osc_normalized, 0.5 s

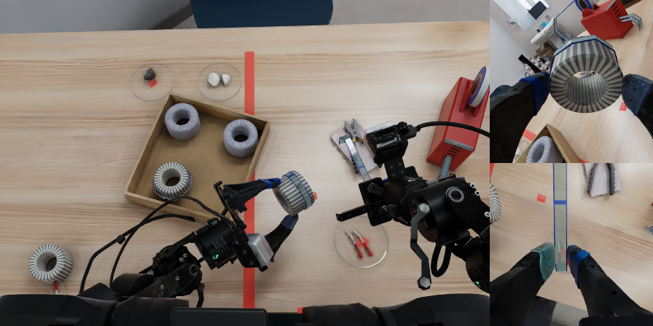R 246 -177 180, 43 16 -89, 35 -94 0, 10. L 247 -49 134, 57 -82 -1, -62 -42 -66, 62. Camera -1 -11 865, 39 3 -92, 2 -100 -3

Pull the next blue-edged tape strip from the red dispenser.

[-0.013, 0.244, 0.055, 0.001, 0.009, 0.270, 0.91, 0.000, 0.000, 0.000, 0.000, 0.000, 0.000, 0.00]
